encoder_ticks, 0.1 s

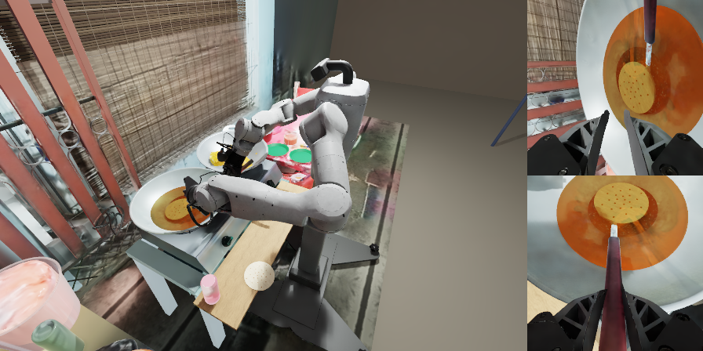R joints 152 100 -171 -83 116 48 -70, 362 273 438, 33 37 -87, 73 -68 -1, 20. L joints 139 -31 -134 -106 22 -24 -33, 411 437 479, 77 -25 -59, -56 18 -81, 22. Camera -119 907 1103, 33 -71 -62, -91 -42 0
3774,3184,103,1103,3373,2592,1248,20,3633,1700,519,845,2298,1774,1674,22

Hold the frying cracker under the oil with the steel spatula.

3773,3184,101,1104,3375,2591,1247,0,3649,1678,514,828,2285,1770,1677,22
